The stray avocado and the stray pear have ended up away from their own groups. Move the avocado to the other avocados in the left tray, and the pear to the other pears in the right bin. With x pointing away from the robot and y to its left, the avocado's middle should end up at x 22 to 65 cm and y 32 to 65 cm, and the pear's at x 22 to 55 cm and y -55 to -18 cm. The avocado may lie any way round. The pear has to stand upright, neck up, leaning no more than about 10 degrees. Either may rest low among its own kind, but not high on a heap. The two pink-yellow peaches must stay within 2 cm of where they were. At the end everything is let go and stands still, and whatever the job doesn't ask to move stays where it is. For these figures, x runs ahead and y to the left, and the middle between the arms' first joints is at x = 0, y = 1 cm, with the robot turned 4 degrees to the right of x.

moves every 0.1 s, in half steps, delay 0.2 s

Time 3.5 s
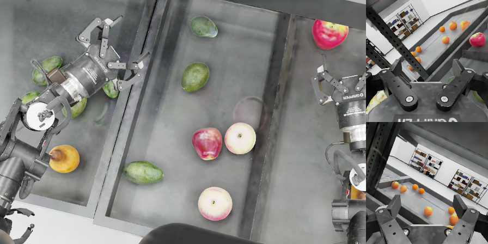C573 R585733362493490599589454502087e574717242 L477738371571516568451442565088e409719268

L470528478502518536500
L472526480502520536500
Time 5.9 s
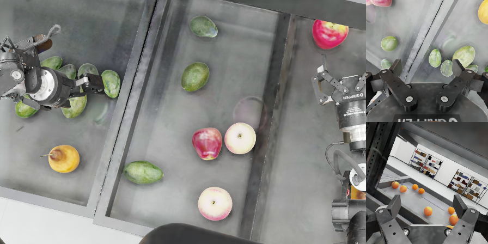C573 R585733362493490599589454502087e574717242 L446771345530594514594468512088e395683289

L479524479503532524500
L478524477503532524500
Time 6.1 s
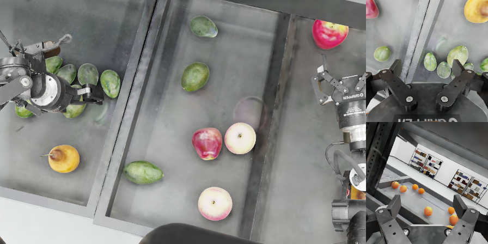C573 R585733362493490599589454502087e574717242 L443774342522597512597477501088e396681291

L479530470500532524500
L477534467498532525500
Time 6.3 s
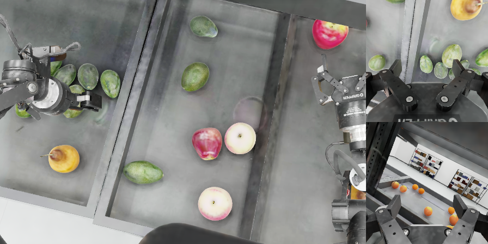C573 R585733362493490599589454502087e574717242 L440776340515598511598486490088e397681291

L476538463498532525500e519492518
L474540461497532524500e521490521
